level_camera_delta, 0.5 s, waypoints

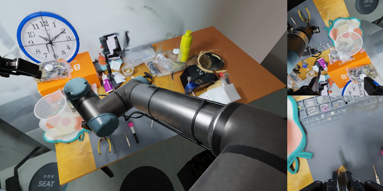R -193 687 294, 4 100 -1, 99 -3 11, 21. L -342 340 316, 2 88 47, -100 0 6, 88. Camera 752, -1 82 58, 100 1 0

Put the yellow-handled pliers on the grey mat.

R461544488500475500479
